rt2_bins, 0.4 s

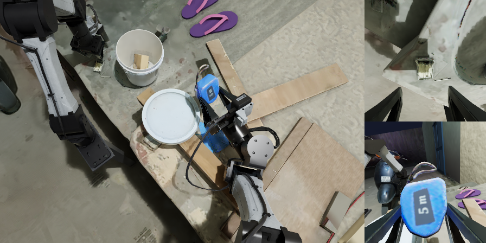R 351 133 168, 9 99 9, 99 -8 -14, 58. L 186 629 -101, -5 -3 -100, 64 -77 -1, 63. Camera 141 2 744, 18 21 -96, 78 -62 1

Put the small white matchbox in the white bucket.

0 128 128 128 128 128 128 212 127 129 128 128 129 128 90
